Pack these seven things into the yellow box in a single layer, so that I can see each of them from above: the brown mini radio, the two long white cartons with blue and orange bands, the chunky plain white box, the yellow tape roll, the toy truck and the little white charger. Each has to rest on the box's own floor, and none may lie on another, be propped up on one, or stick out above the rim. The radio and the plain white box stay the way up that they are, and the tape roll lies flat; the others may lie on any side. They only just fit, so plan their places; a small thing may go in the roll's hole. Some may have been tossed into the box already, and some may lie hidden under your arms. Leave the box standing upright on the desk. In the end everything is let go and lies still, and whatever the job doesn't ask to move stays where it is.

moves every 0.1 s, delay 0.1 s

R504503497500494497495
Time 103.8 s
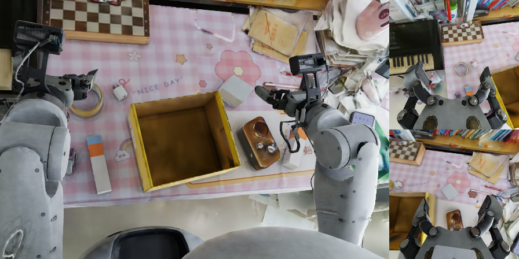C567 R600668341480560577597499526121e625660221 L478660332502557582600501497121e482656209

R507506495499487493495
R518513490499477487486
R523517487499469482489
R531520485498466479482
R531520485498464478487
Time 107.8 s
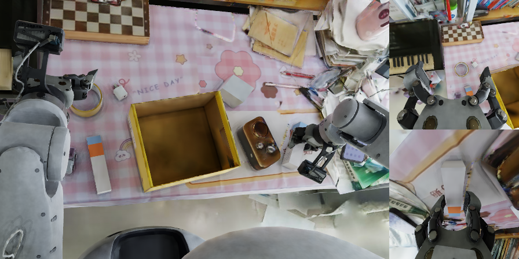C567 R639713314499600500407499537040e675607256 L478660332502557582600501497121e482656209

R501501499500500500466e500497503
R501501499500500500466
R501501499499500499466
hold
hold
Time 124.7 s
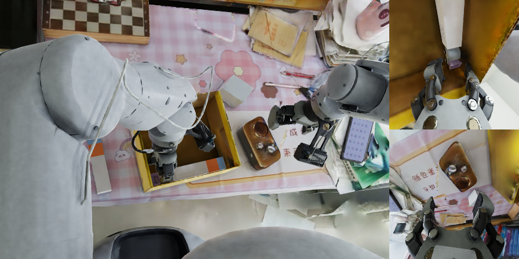C567 R613687317495600496401496511097e655567279 L537703285512591461524459412048e487582286

R486522486503461497500 L500447501e477467494
R489517489502471498500 L487446507503499499500
R493512491501481498500 L471453512506499499500
R496506495500491499500 L451470517508499499500
R498502497 L441484520510500499500
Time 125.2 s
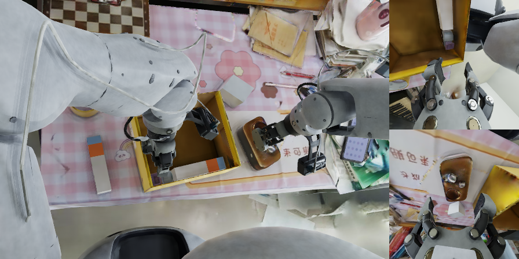C567 R607695312500600500408500460101e645567286 L529681289513593466524464410048e474566281

L435491519510499499500e442492472
L437490519510498499500e441497468
L439490519510497498500
L439489519510498498500
L437490519510498498500
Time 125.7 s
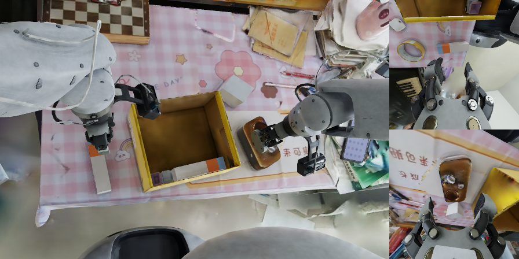C567 R607696312500600500409500459101e644567286 L500676298514597482524479405048e450561268

L438490519510498498500e458510458
L440491519510498499500e462515458
L442491521510497499500
L458492516508498498500
L470494511505498499500
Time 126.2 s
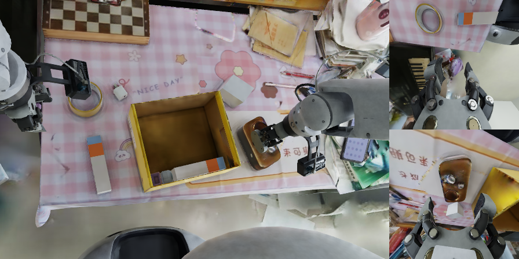C567 R607696312500600500409500459101e644567286 L469672307516599500525496403048e431565248

L486497504
L495498502
hold
hold
R500510500
R501519499
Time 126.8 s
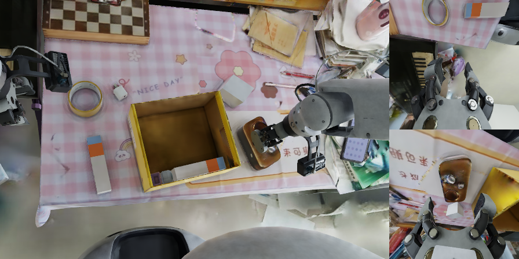C567 R607696312500600500409500459101e644568286 L461671310517599504527500404048e429566244

R500528498
R499532499
R499527499
R500520499
R499510500500500500460
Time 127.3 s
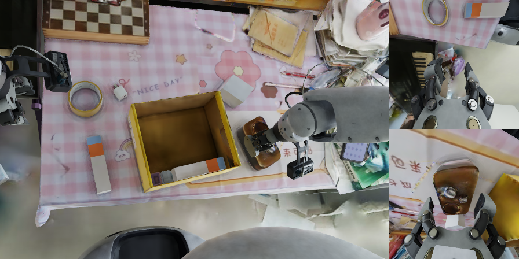C567 R608709312500600499409500459101e642576290 L461670310517598504527500404048e429566244

R499503500500500500460
R499500501500500500460
R499500501500500500460
R499500501500500500460
R499500501501500501460
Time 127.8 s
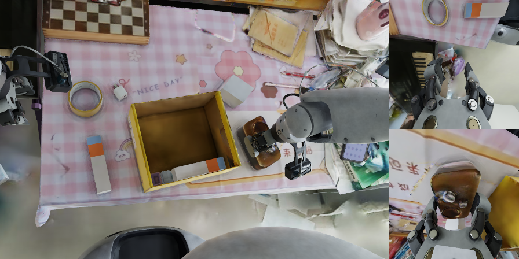C567 R608710311501600499409500459083e641578291 L461670310517598504527500404048e429566244

hold
hold
hold
hold
R499489500
R499478500
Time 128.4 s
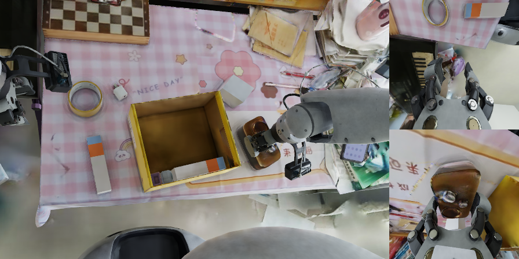C567 R608710311500600499409500459083e641578291 L461670310517598504527500404048e429566244

R500458502
R501445503
R494438505
R489437505501501501490
R468448504500502504490
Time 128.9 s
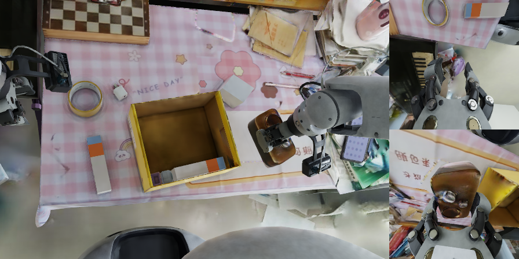C567 R606688310500600498409499460083e645563284 L461670310517598504527500404048e429566244

R451460504500503506490
R437479500499502507490
R432492500499502507490
R430500498498503507490
R430501498498503507490
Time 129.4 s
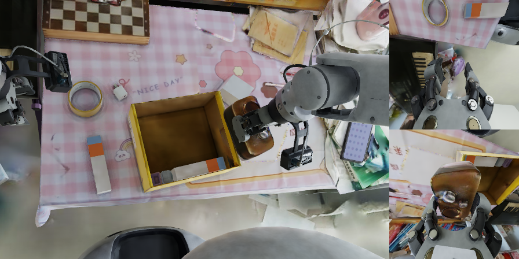C567 R583675311490599496407490465083e640558284 L461670310517598504527500404048e429566244

R430501498498503507490
R429501498498503508490e471525519
R431501497498502508490e471527516
R433501496497503508490
R449501497498502505490
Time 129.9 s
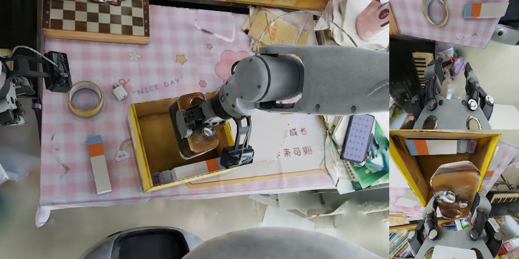C567 R549675310477597494407476472083e625568293 L461670310517598504527500404048e429566244

R465500498499501503490
R483500500
R493499500
hold
hold
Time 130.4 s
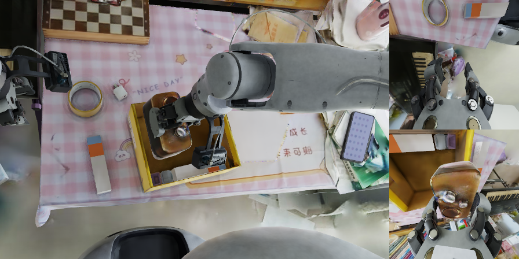C567 R534675309472596492407471475083e616574296 L461670310517598504527500404048e429566244

hold
R499510500
R499521500501499500490
R501534498
R501541498
R501543498
R500541498
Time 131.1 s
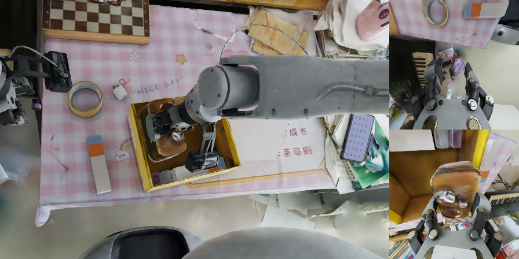C567 R533687309472596493408471474083e614580297 L461670310517598504527500404048e429566244

R500532498
R501524498
R500519499
R500519499
R500518499
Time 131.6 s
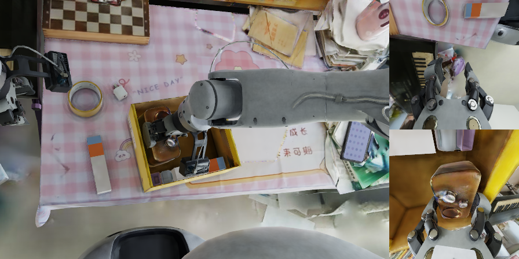C567 R533702309472596493408471474083e610590298 L461670310517598504527500404048e429566244

R500517499
R500510500
R500504499
hold
hold
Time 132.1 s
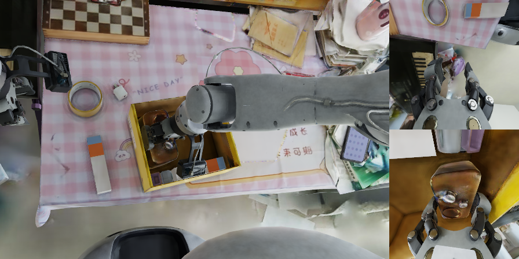C567 R533707309472596492408471475083e608594297 L461670310517598504527500404048e429567244

R500500500500500500514 L504504499501506500500
R500500500500500500511 L509507497501511501500
R500500500500500500509 L519514492501521502500
L527519490502530503500
R500496500 L533524486501536504505
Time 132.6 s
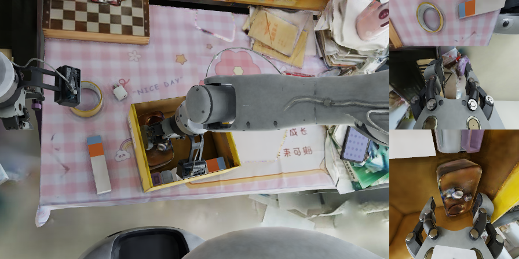C567 R533707309472596493408471475093e609594297 L466674308515599503504503400048e430568247

R500492500 L535526485501540504505
R501483500 L537527485501541504505
R501477501 L536527484502541504500
R501473502 L537527484502541504500e530498535
R502471502 L536527484501541504500e537497538
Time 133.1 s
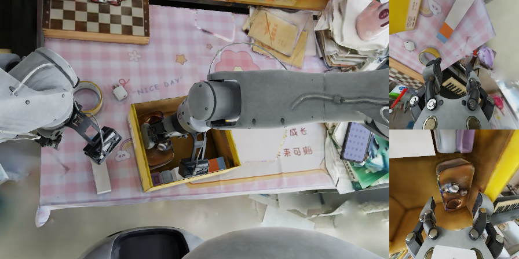C567 R533702308472596492408471474093e610590298 L480686303508600499443504418054e436571258

R512459503500500499500 L531525484501538505500
R522448505500500498500 L529523485501535504500
R541455511500500496500 L522517488501525503500
R556467513500500495500 L514512492500516502500
R568481514499501493500e542478487 L507506496500508501500e515498509
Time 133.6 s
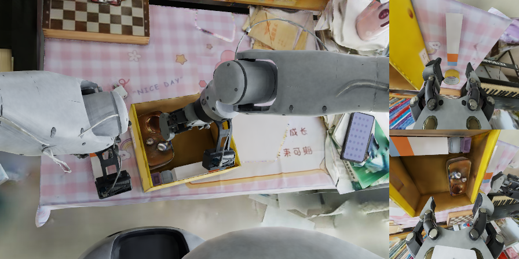C567 R545682310477597491407475474093e621575295 L496697296501600500405501469054e452572273

R570487514498501493500e541484486 L502502499e510496505
R570491514498501494500
R570491514499501494500
R571490513498501493500
R570490512498501493500
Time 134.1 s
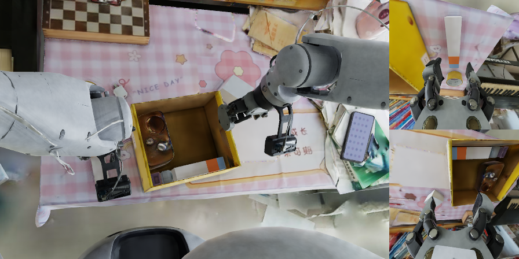C567 R579676316488598487405485473093e638566288 L497698296500600500404500473054e455571275

R570490514499502493500
R570491514499502493500
R568491513499501493500 Le505497502
R567491512499501494500 Le506496502
R551493510499501495500e516501489
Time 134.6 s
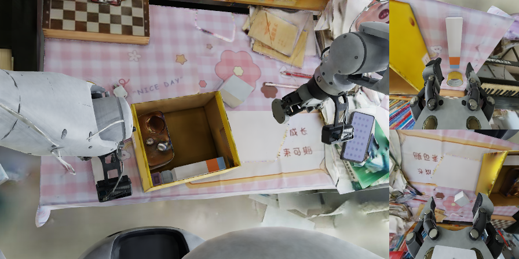C567 R613672322501599484404496472093e648561281 L497699296500600500404500474054e456571276

R536495507499502496500
R515497503
R505499501
hold
hold
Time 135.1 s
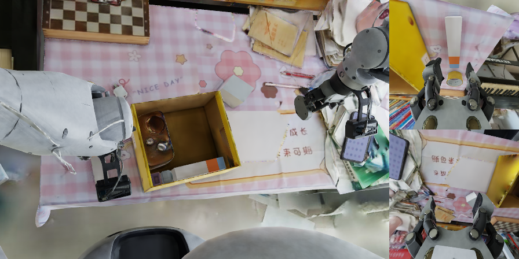C567 R625671324505598483404500474093e652561278 L497698296500600500404500474054e457571276

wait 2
L501509500
L501519500
L501527497
L500531497
L500526497
L499520498
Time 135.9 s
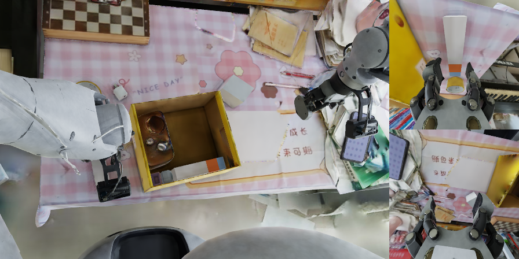C567 R625671324505598483404500474093e652561278 L498709296500600500404500473054e459578279

L500510499500500500460
L500504498500500500460
L500501498499500500460
L500501498499500500466
L500501498499500500467
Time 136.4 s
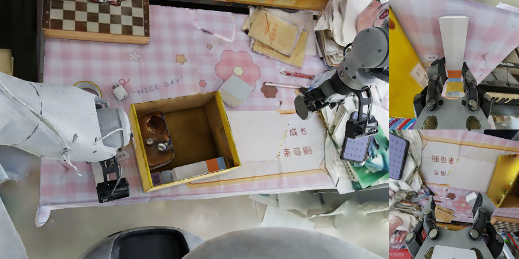C567 R625671324505598483403500474093e652561278 L497712296500600500404500473033e460581279

L500501498500500500467
hold
hold
hold
hold
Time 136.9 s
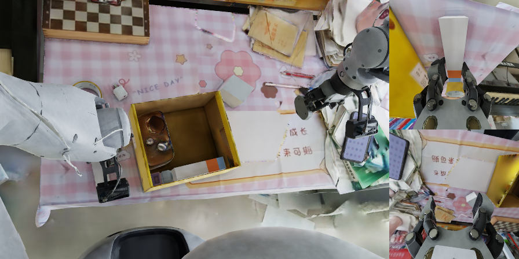C567 R625671324505598483403500474093e652561278 L497712296500600501404500473033e460581279

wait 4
L500490498
L500480498
L500460501
L500446503
L507440507
L514439509501500498490
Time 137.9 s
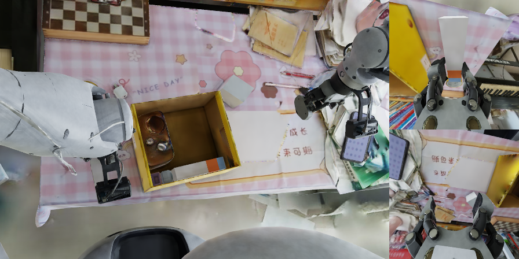C567 R625671324505598483403500474093e652561278 L497696295499600499404499473034e457569276

L532451515502501494490
L547464521504500492490
L558481524503500491490
L563493526503501491490
L565500525503501491490
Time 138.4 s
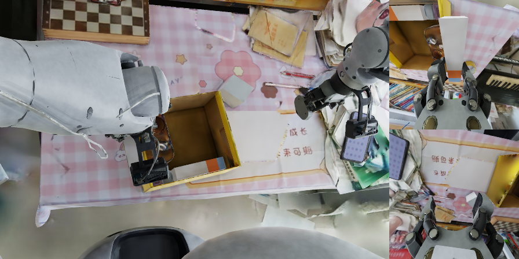C567 R625671324505598483403500474093e652561278 L514678302509600502404509473034e460560274

L565500524503501491490
L565500525503500490490
L565500525502500490490
L562500523502500491490
L561500523502500491490
